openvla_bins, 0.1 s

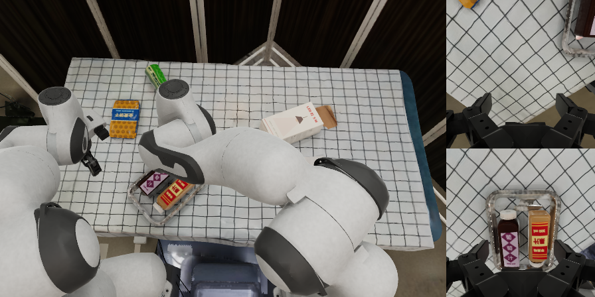R -147 20 1032, -11 47 87, 70 66 -27, 85. L -425 47 1027, -13 51 85, 72 64 -27, 85. Camera 1133, -1 -39 -92

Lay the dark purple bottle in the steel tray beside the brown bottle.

128 128 128 128 128 128 255 128 128 128 128 128 128 254
